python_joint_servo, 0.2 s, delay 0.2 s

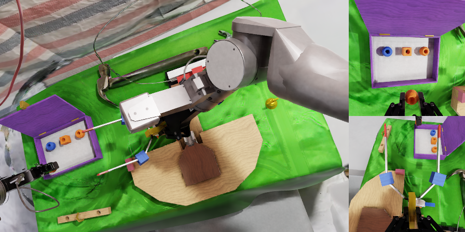R joints 47 25 -86 -61 23 0 43, 387 25 137, -7 69 -72, 99 11 0, 11. L joints -14 50 38 -81 -90 50 23, 390 323 100, 22 -21 -95, 9 -97 24, 22. Camera 278 -105 713, 21 16 -96, -29 -93 -22
right.servo_j([0.827, 0.442, -1.493, -1.072, 0.409, 0.006, 0.756])
right.gripper.move(0.011)
left.servo_j([-0.247, 0.869, 0.670, -1.410, -1.576, 0.878, 0.399])
left.gripper.move(0.022)

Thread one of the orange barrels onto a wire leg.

right.gripper.move(0.000)
left.servo_j([-0.031, 1.044, 0.513, -1.600, -1.838, 0.826, 0.163])
left.gripper.move(0.000)
